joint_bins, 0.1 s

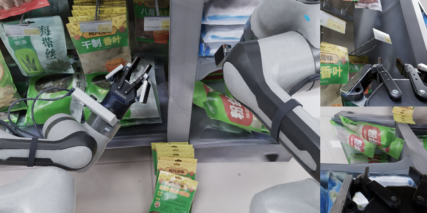R joints 6 -63 8 -158 1 123 9, 340 -192 574, 45 -2 -89, -2 100 -3, 88. L joints -98 -67 112 -156 -102 113 30, 450 45 487, 57 -61 55, -69 -72 -9, 37. Camera -212 59 1130, 62 -6 -78, -10 -100 0

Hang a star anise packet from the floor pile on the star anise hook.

127 125 124 132 126 120 125 255 133 138 121 127 142 132 132 110
